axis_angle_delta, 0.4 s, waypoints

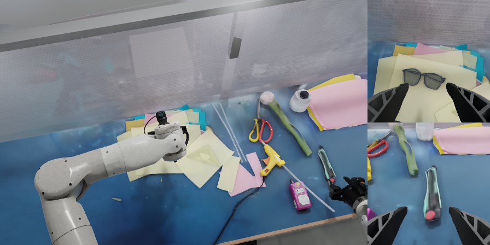R 378 -552 74, 74 12 -67, 16 -99 0, 62. L 517 98 190, 52 17 -84, 31 -95 0, 56. Camera 39 -9 1200, 46 3 -89, 2 -100 -2

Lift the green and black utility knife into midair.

right position: -0.2 -1.2 -0.9; rotation: -0.84 0.40 -0.36 0.2; gripper: 6.2
left position: -0.1 -0.1 -0.2; rotation: 0.07 0.63 -0.77 0.2; gripper: 5.5
